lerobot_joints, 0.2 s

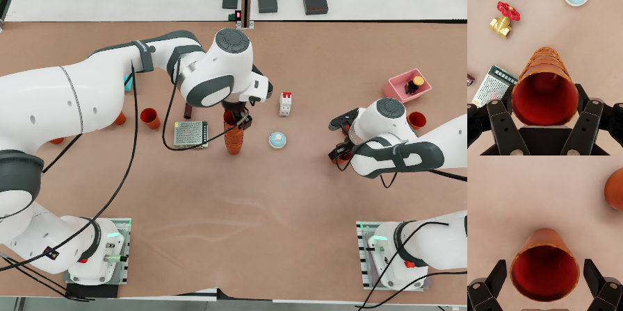R joints 17 -4 11 -165 2 160 -1, 313 -367 61, 0 1 -100, 44 -90 -1, 88. L joints -29 12 -25 -108 6 119 -4, 361 40 257, 0 -1 -100, -80 -59 0, 69. Camera -39 29 1061, 32 2 -95, 1 -100 -1
{"right_j1.pos": 16.8, "right_j2.pos": -3.7, "right_j3.pos": 10.5, "right_j4.pos": -164.5, "right_j5.pos": 1.6, "right_j6.pos": 160.4, "right_j7.pos": -0.9, "right_grip.pos": 100, "left_j1.pos": -29.4, "left_j2.pos": 12.0, "left_j3.pos": -24.5, "left_j4.pos": -108.1, "left_j5.pos": 5.7, "left_j6.pos": 118.8, "left_j7.pos": -4.2, "left_grip.pos": 77}

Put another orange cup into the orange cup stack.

{"right_j1.pos": 16.8, "right_j2.pos": -3.7, "right_j3.pos": 10.5, "right_j4.pos": -164.5, "right_j5.pos": 1.6, "right_j6.pos": 160.4, "right_j7.pos": -0.9, "right_grip.pos": 100, "left_j1.pos": -29.9, "left_j2.pos": 13.0, "left_j3.pos": -24.6, "left_j4.pos": -108.6, "left_j5.pos": 6.3, "left_j6.pos": 119.9, "left_j7.pos": -5.2, "left_grip.pos": 32}
